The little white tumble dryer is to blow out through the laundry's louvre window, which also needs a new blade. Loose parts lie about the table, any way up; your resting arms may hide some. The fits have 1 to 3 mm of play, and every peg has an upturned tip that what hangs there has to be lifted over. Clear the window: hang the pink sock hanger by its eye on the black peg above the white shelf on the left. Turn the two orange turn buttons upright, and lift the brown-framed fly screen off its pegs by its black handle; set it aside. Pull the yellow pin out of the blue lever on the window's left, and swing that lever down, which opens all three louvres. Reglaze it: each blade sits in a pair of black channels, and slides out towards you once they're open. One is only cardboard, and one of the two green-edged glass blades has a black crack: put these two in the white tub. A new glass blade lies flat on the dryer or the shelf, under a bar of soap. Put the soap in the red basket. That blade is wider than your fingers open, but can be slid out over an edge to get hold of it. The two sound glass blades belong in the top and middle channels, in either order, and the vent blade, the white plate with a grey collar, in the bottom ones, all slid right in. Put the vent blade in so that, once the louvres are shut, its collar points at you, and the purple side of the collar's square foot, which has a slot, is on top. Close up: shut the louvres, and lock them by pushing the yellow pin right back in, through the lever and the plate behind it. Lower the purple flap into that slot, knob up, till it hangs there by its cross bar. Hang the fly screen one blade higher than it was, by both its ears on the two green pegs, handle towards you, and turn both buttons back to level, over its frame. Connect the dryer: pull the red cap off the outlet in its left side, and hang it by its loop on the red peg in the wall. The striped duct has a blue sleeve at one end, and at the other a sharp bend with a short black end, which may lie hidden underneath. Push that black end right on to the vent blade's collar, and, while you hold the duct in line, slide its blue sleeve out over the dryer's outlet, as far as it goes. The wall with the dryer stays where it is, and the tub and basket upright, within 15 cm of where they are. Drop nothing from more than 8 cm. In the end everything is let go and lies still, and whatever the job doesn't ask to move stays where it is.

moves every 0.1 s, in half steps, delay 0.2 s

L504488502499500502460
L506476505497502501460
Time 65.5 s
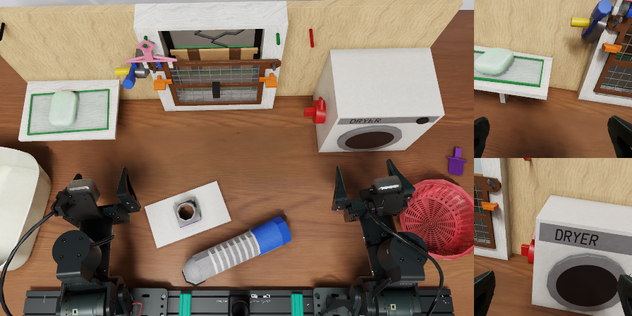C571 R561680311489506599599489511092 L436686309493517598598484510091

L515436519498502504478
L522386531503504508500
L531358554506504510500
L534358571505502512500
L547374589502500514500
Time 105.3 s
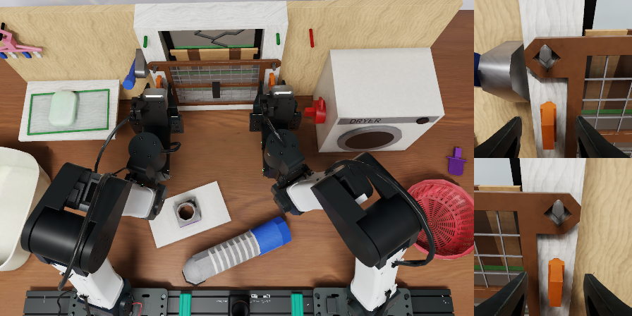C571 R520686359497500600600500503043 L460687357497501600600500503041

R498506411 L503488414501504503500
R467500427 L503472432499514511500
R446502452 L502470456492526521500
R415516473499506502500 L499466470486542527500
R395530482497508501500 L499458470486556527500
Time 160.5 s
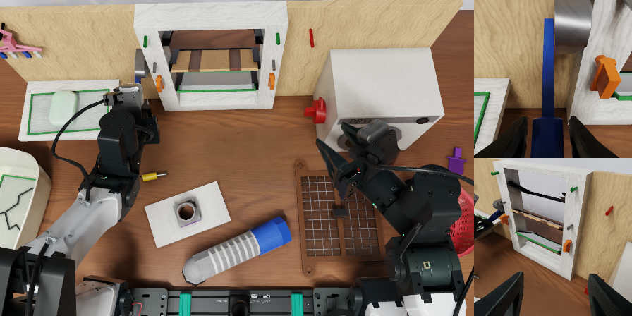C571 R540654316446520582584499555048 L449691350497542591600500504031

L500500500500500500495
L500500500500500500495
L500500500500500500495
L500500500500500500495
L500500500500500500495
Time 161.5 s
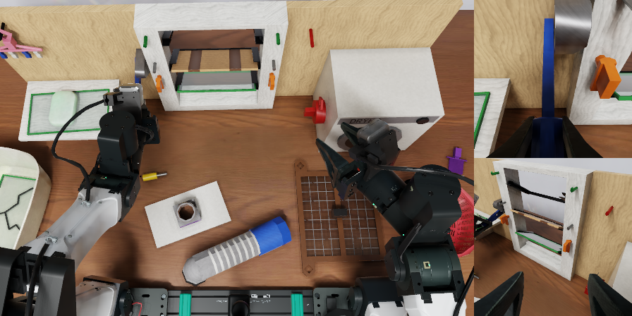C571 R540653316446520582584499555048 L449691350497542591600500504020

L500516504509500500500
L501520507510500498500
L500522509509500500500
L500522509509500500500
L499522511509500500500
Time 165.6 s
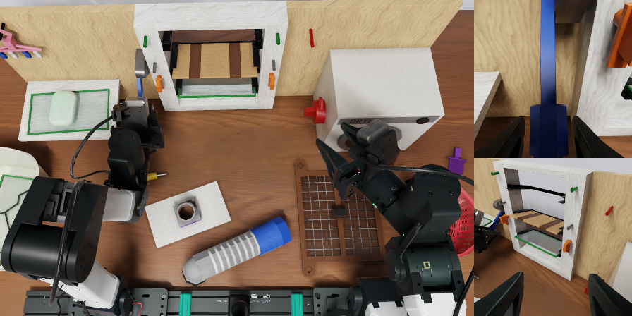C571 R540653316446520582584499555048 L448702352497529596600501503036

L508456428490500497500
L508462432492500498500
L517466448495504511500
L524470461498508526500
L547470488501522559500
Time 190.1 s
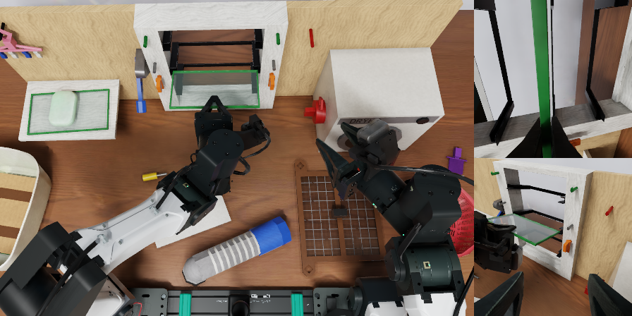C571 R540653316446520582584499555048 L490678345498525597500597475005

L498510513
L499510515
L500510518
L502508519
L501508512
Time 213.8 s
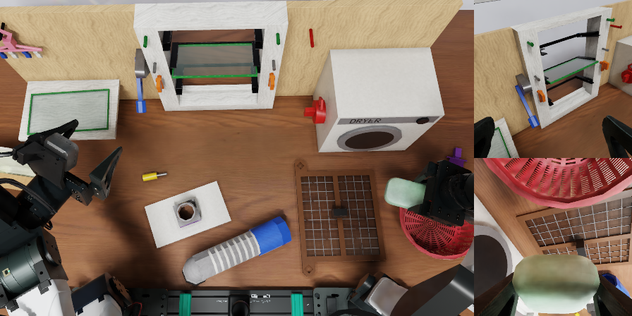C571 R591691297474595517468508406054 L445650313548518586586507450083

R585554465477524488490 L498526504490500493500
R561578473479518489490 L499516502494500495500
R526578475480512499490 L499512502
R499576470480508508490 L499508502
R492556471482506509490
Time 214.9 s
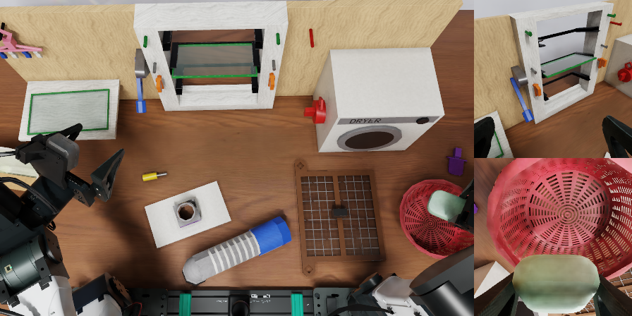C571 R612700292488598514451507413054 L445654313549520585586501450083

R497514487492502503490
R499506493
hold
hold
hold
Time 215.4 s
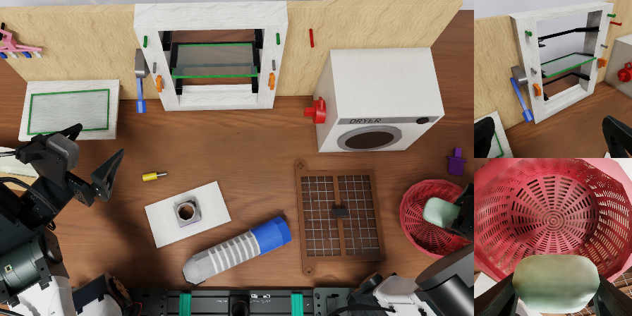C571 R611704290485598509450500413054 L445654313549520585586501450083

hold
R501516503
R504532504
R505554503
R504570502
R502568501
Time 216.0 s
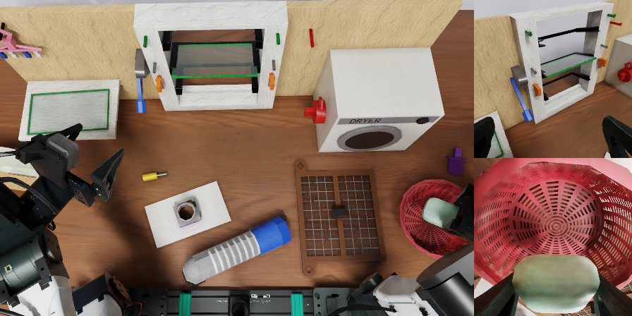C571 R612707290486599510450501414054 L445654313549520585586501450083

R498560499
R498542499
R496530498
R496516498
R498508499
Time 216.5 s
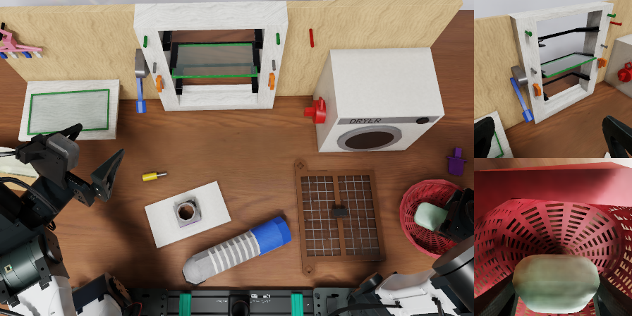C571 R613720291486599509450500414054 L445654313549520585586501450083

hold
hold
R500502500502498501515
R498502499501498503515
R497500501501498503511
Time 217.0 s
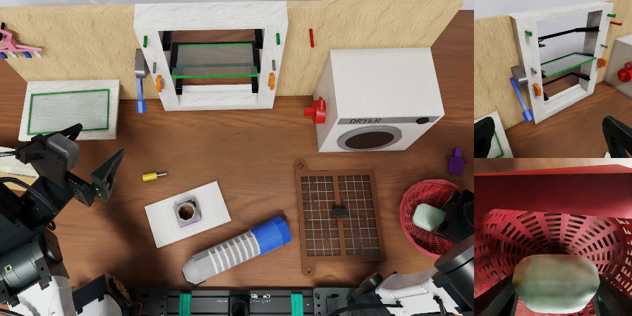C571 R613721291485599509449500414055 L445654313549520585586501450083

R496500503
hold
hold
hold
R501484503 L490502511501498507460
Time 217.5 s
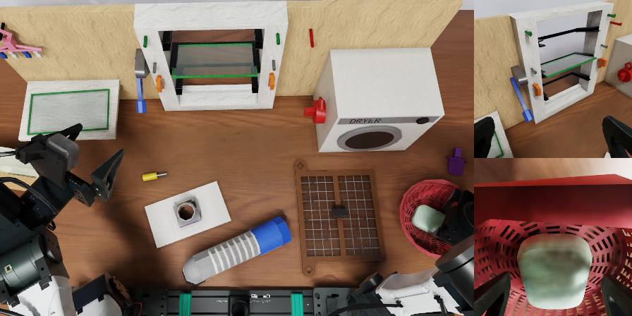C571 R613722290485598509449500414068 L445654313549520585586501450083

R501468503 L481506524501496516460
R503450504 L456514556505490538460
R512434511505500494500 L435516584509486561461
R514416512507500490500 L420524605511486580473
R516404513507500490500 L413536615509486592495
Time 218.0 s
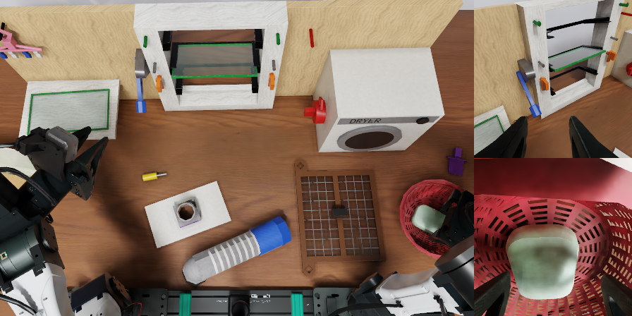C571 R611719289481598506450495413068 L441657319546525585587505452021

R500394522516484486500 L410548616507490600500
R486390533524468479500 L410552616503492605500
R454400551540440471500 L412564612498498606500
R430414568549416464500 L414568611494500609500
R406426571556398461500 L421576603490504607500
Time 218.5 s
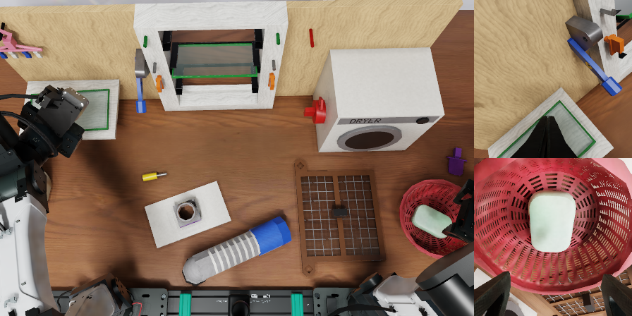C571 R610702291486598510458504409068 L425671341525545586576546454001

R391438564555390458500 L426580597484508606500
R387438559556388456500 L437574580483508595500
R385436554558388453500 L445562569485510587500
R384436547560392452500 L459546551488508568500
R381436540560394452500 L470534541491508554500
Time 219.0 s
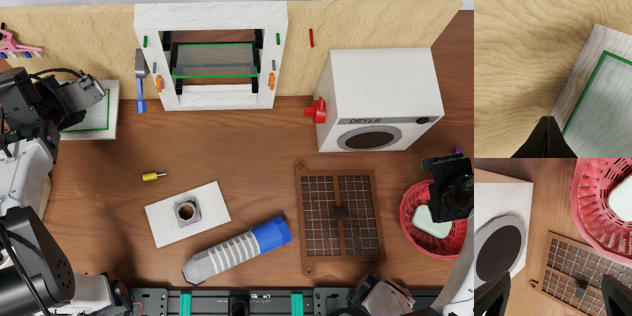C571 R591687305497591542528541413068 L413691359499561579537573443001

R380434533563398451500 L481522529496506538500
R378432528566400450500 L489514521501504525500
R378430519570406450500 L496504516501502516500
R377430512572410451500 L502502510499502511500
R380432502574418455500 L504502509498502508500
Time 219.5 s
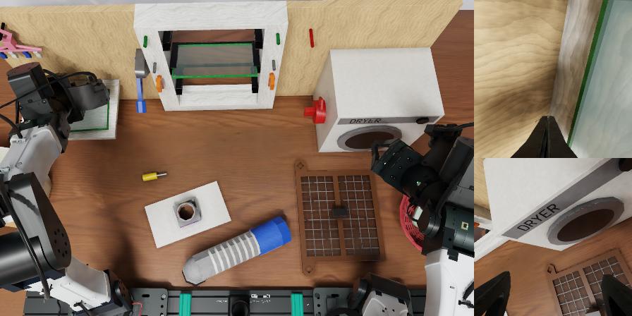C571 R569672315484565574585547477068 L407699364487564576516577438001

R384434495574424457500 L506500510501502507500
R402446486565436464500 L506500510499500506500
R417456483558448469500 L506500510
R441476484540464478500 L504498509
R457484483526474484500 L499494506
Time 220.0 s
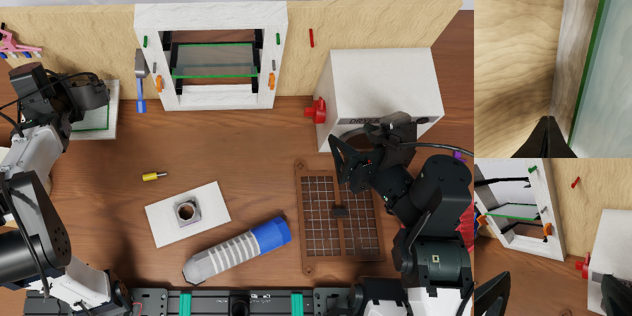C571 R547656318457529585590514541068 L407700365486564576514577438001

R475492487515484492500 L497490505
R483494489509490496500 L500492504
R488498489505494498500 L501494503
R489498490503494499500
R493498492
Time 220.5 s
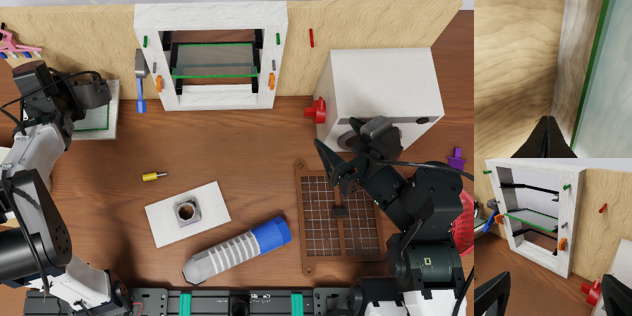C571 R541654317448521583585500553068 L408700365484564575513577438001

R495498493
R495498493
R496500496
R496502498
hold
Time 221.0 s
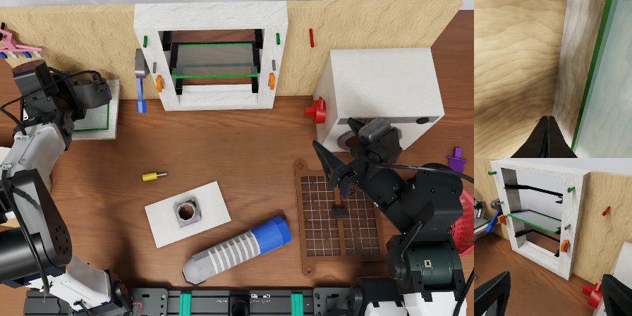C571 R541653316447520582584499554068 L408700366484564575513577438001

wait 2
L500502500498502499500
L500506500495502497500
L499508502490502497500
L498514504486502497500
L498518504484502496500
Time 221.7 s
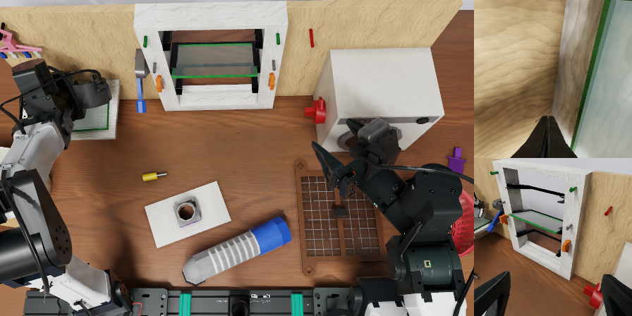C571 R540653316446520582583499555068 L408700365484565574513576436001

L496520503484502496500
L496520498487500498500
L496522494490500497500
L497520492494500499500
L497514496
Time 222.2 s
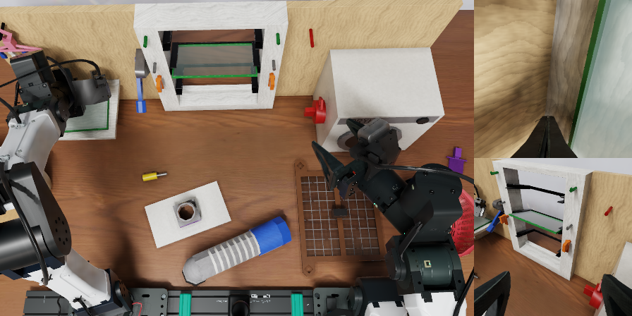C571 R540653316446520582583499555068 L408702365487573567514569429001

L497512496
L497512496
L497512496
L497512496
L497512496
L497510496
L497506496
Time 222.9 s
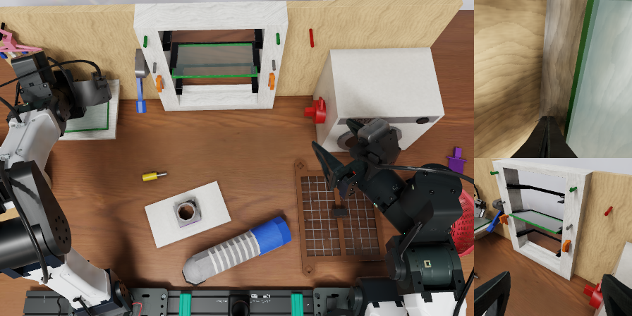C571 R540653316446520582583499555068 L408703365487574566514568428001

L497504496
L497504496
L497504496
L499504497
L501504498
L501504498
L499504497
L499504497
L501504498
L501504498
L500504491
L501504485
L503504472
L504504462
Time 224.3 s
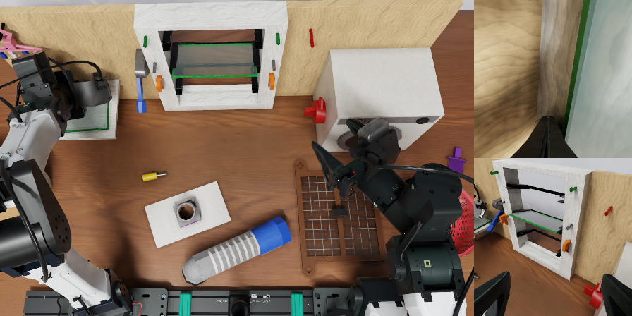C571 R540653316446520582583499555068 L408703365487574567514568428001

L504504453495500497505
L502504452495500497505
L500504451
L501506449
L499506453
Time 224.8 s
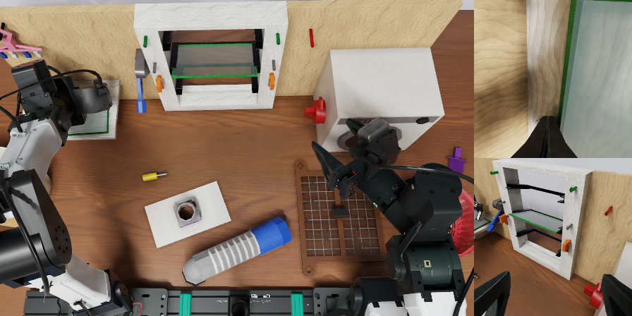C571 R540653316446520582583499555068 L408703361486573567513569429001

L500508455495500497500
L500510464495500497500
L501510471495500497500
L500510478493498496500
L500510478493498496500
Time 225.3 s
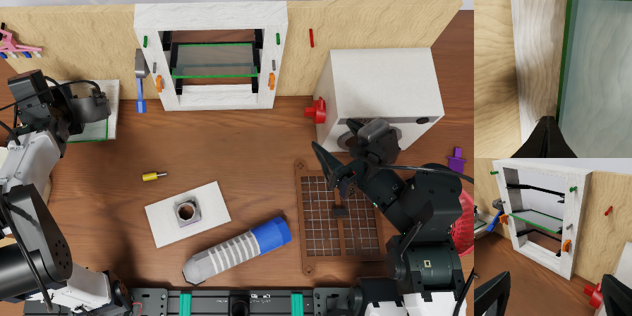C571 R540653316446520582583499555068 L408702356487572568512569429001

L501510480496498496500
L501508480496498496500
L500508482495498497500
L499508488
L500508491
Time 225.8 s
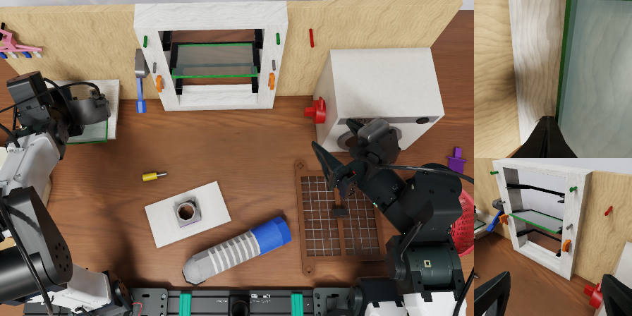C571 R540653316446520582583499555068 L408702355487572568513569429001

L499508493
L501508494
L500508496
L499508497
L499508497
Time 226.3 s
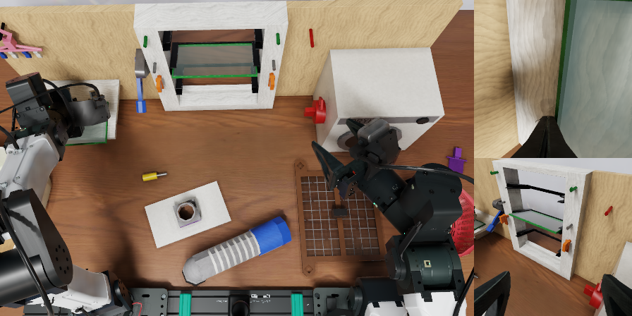C571 R540653316446520582583499555068 L408702354487573567513569428001

L499508497
L499508497
L499508497
L499508497
L499508497
L499508497
L501506498
L501506498
L500500509
L501494521
L499476524
L500458527
L500448527
L500438531510500503500
L500438536516502504500
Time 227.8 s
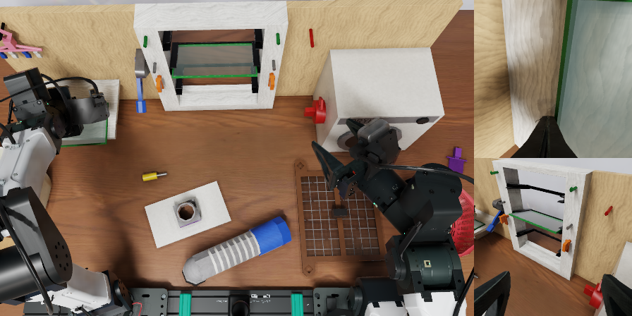C571 R540654316446520582583499555068 L408702353488577562515563424001

L498438539518502505500
L498440539520502505500
L499440542520502505500
L499442542520502505500
L497440541520502505500
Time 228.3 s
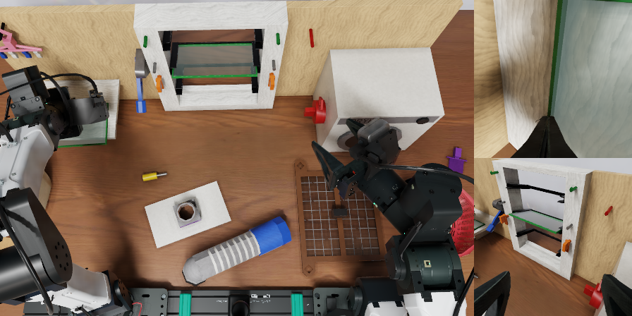C571 R540654316446520582583499555068 L408702352488580559516560422001

L496442538520502505500
L498452530516502504500
L502470519511502501500
L504480511506502501500
L505486507
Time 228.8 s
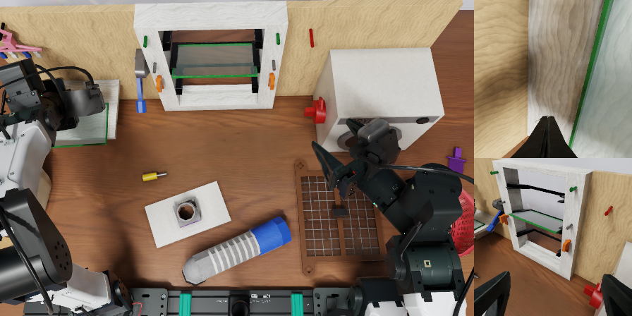C571 R540654316446520582583499555068 L407697356487576563515565425001

L504490504
L505492503
L505492503
L504492502
L502492501
L502494501
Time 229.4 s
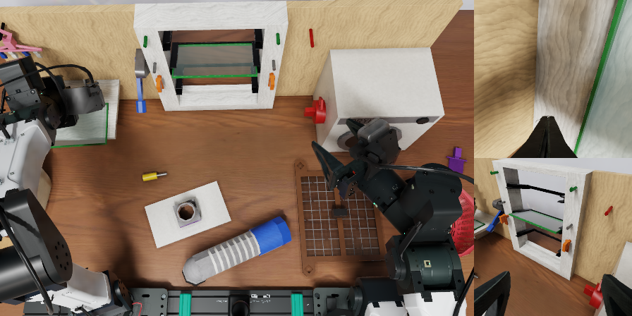C571 R540654316446520582583499555068 L407696357487575564515566426001

L503494499
L501494498
L500496500
hold
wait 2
L500506500504500500500
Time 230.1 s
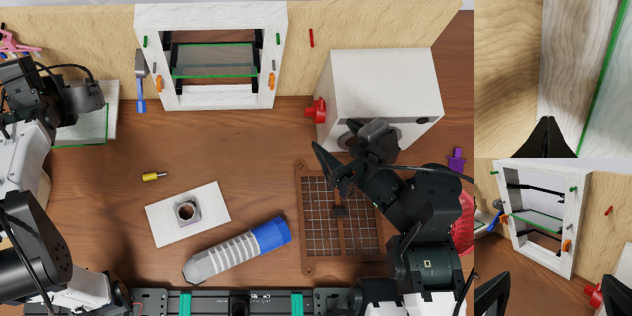C571 R540654316446520582583499555068 L407695357487575565515566427001

L501510503508500502500
L505526498508500502500
L510548489504500500500
L512552486501500498500
L510550485497500496500
L508542484496500496500
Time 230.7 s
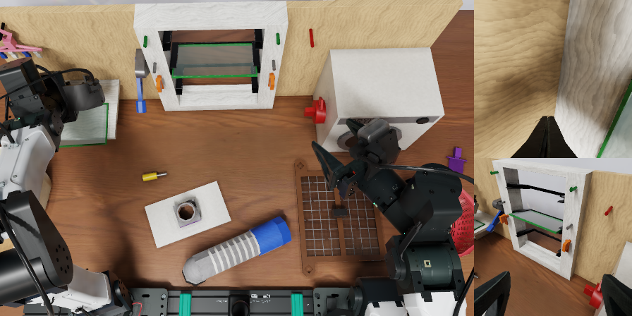C571 R540654316446520582583499555068 L407694361485566574512575435001

L506538483493500496500
L506538483491498495500
L504536484491498495500
L504534484491498495500
L504534484490500497500
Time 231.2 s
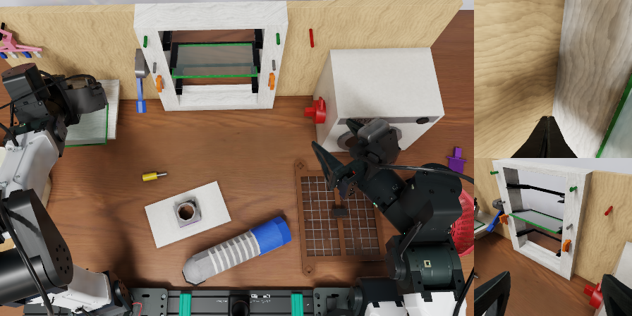C571 R540654316446520582583499555068 L407695361485564575512577437001

L505530487492500498500
L502522492
L501516494
L501510498
L501510498
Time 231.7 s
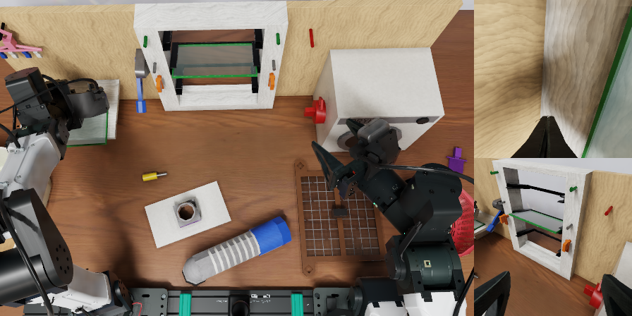C571 R540654316446520582583499555068 L408698359486566574512575435001

L501510498
L501510498
L501510498
L500508500
L498506499
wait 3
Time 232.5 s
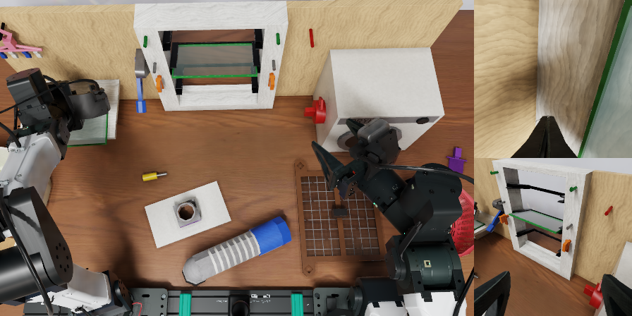C571 R540654316446520582583499555068 L408699358486567573513574434001

L498502499498500499500
L498506499494500499500
L498508499489500499500
L497502505487500498500
L493490514491498500500
L492490516491498500500
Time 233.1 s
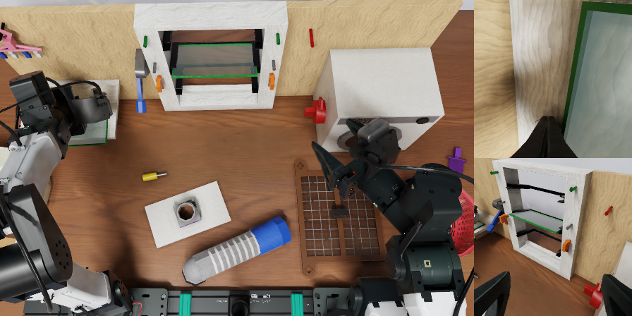C571 R540654316446520582583499555068 L409703356488573567515568429001

L493494505493498501500
L493498496495500502500
L495498488
L494498481
L494498477
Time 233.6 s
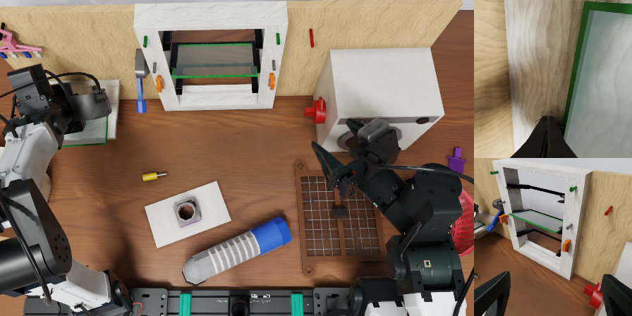C571 R540654316446520582583499555068 L409703356489577563516564425001

L496498473
L497498476
L497498480
L497500483
L497500485
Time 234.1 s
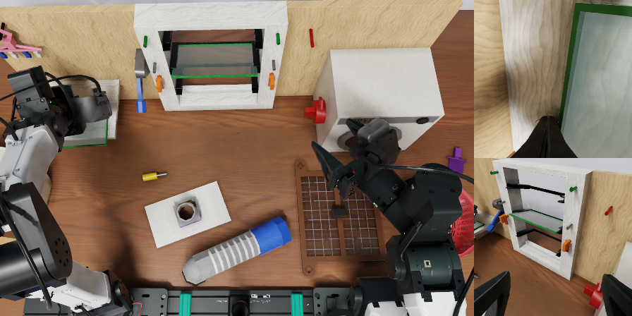C571 R540654316446520582583499555068 L409703355489577563515564424001

L497500485
L495500488
L496500491
L494500495
L495500497
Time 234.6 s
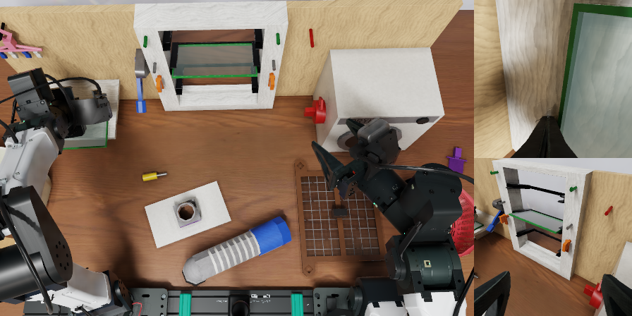C571 R540654316446520582583499555068 L410703354489577562514563424001

L494500499
L494500499
L496500500
hold
hold
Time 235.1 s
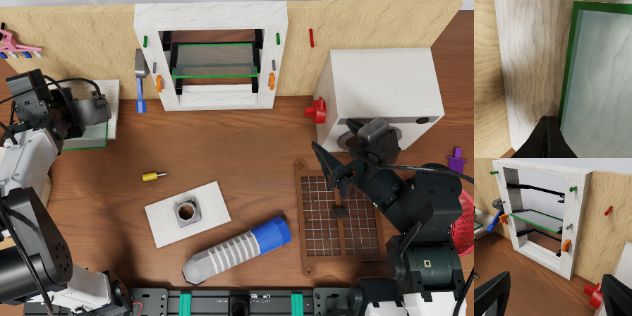C571 R540654316446520582583499555068 L409703353489577562514563424001

hold
L497490505
L499482511
L497464510
L498448508
L497440510507500504500
L497432514512500504500
L496436521513500505500
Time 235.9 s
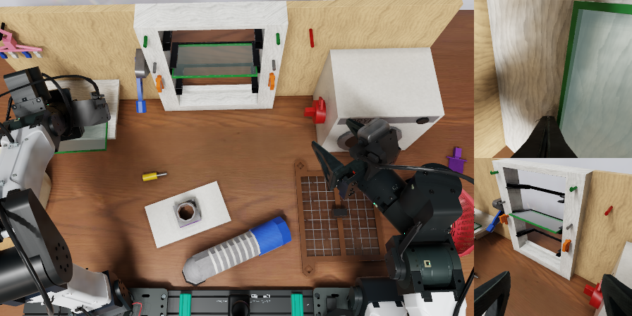C571 R540654316446520582583499555068 L410703351490581558516559420001

L495440527518500505500
L495442531518500505500
L498444530518502505500
L498446530518502505500
L498444530518502505500
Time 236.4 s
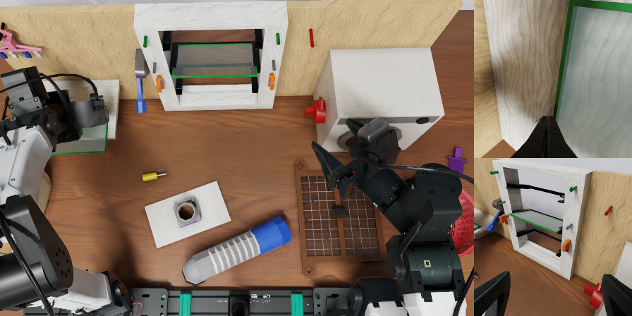C571 R540654316446520582583499555068 L410701349489583556516556419001

L499452529516502504500
L502468519510502503500
L504488509
L505498503
hold
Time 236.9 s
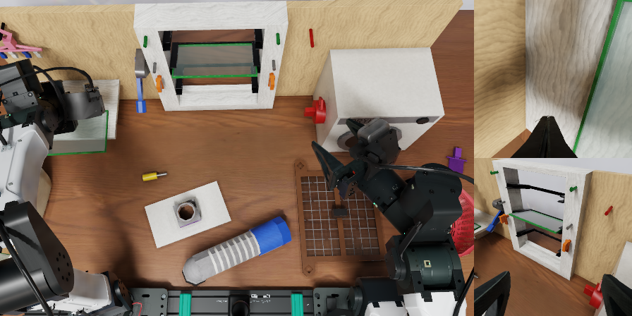C571 R540654316446520582583499555068 L408695352487578561515563423001

hold
L501496489502504501540
L499494475503506504540
L513460444520510501525
L524438413535512498507
L525452394547514495500
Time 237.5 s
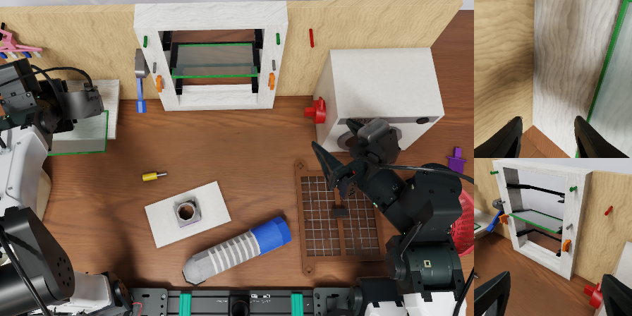C571 R540654316446520582583499555068 L408691351487575565513566426042

L522478395557518493500
L515556395544520493500
L510610400531522496500
L515636409517522497500
L521634414508520497500
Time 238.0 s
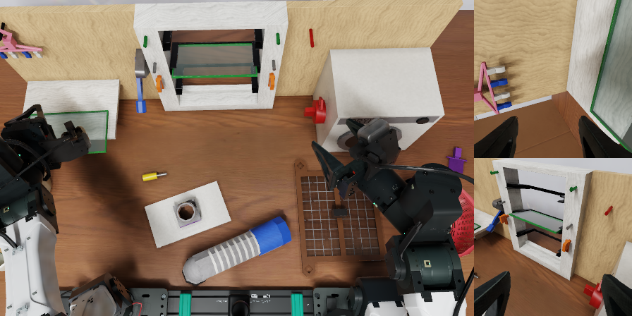C571 R540654316446520582583499555068 L407679332486539591506592461047

L529608443502518496500
L532594464496514494500
L530574486494512490500
L521560495492506489500
L516550495490504488500
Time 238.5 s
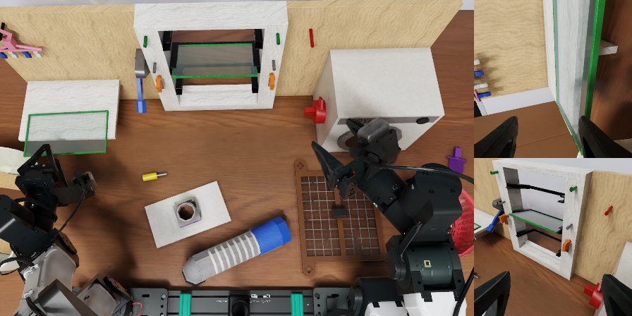C571 R540654316446520582583499555068 L406694321491527596499596473047

L516544490489502490500
L515540488489502490500
L515538488491502491500
L515538488491502491500
L515538488491502491500
L513530491493502492500
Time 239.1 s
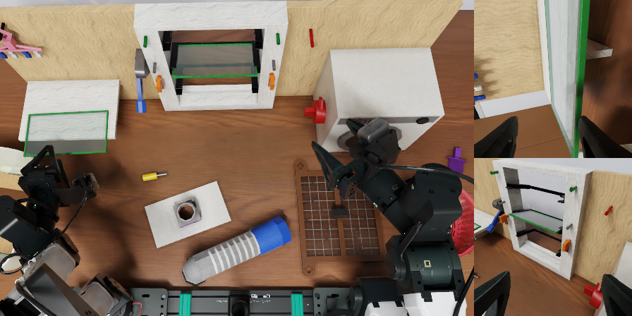C571 R540654316446520582583499555068 L406697322492527596499596473047

L509518496496502496500
L505508498
L503504499
L503502499
L503504499
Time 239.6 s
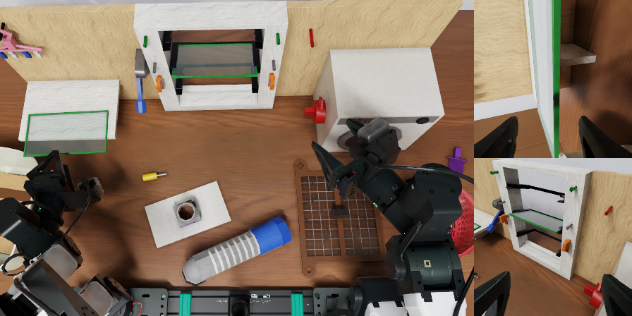C571 R540654316446520582583499555068 L408701320494530595502595470047

hold
hold
hold
hold
L500500509
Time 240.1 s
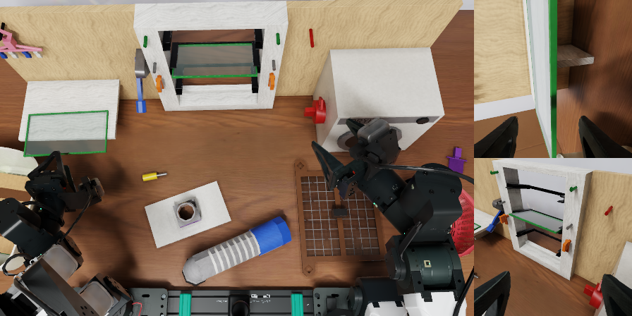C571 R540654316446520582583499555068 L408701320494531595503595469047

L499502515
L498506526
L493504532
L487504538
L482498545502494501500
L479494541504494502500
